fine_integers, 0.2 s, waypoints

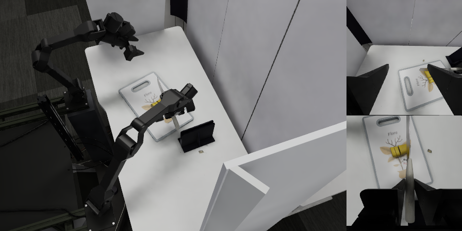R 412 6 111, 1 42 -91, 100 0 1, 16. L 353 297 276, 78 1 -63, 2 -100 1, 86. Camera 181 -699 1285, 17 50 -85, 95 -33 0
41183,634,11138,-19798,-19919,-4523,1581,35308,29716,27583,28328,358,13524,8585

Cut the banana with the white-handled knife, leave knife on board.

39617,602,11893,-22590,-16251,-4230,0,35308,29716,27583,28328,358,13524,8600
